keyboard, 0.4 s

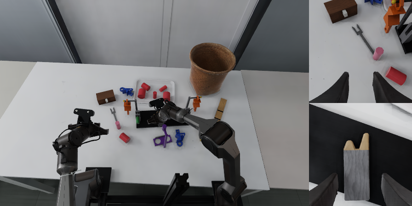R 46 892 495, -12 94 32, 92 -2 40, 56. L -255 737 375, 9 74 66, 99 1 -14, 32. Camera 937, 1 83 56, 100 -2 0

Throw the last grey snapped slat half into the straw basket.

R> a2 f10 w3
